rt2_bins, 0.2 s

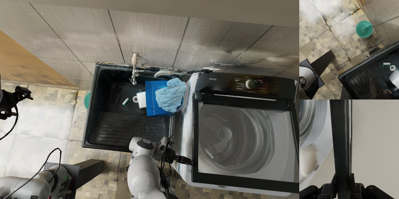R 186 -509 725, -20 -98 0, 14 -3 99, 22. L 370 303 946, 0 -1 -100, 85 -53 1, 88. Camera 282 -260 1749, 22 2 -98, 11 -99 0

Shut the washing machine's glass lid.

0 127 128 117 128 121 128 255 128 128 128 128 128 128 1
